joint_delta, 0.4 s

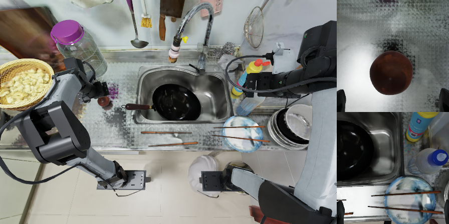R joints -13 77 99 -84 -6 -10, 275 -277 310, 48 0 -88, -2 -100 -1, 98. L joints 21 104 78 -46 0 0, 380 377 92, 30 11 -95, 36 -93 0, 91. Camera 4 8 709, 42 2 -91, 1 -100 -2

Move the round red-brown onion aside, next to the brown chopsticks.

L502529451577501502499
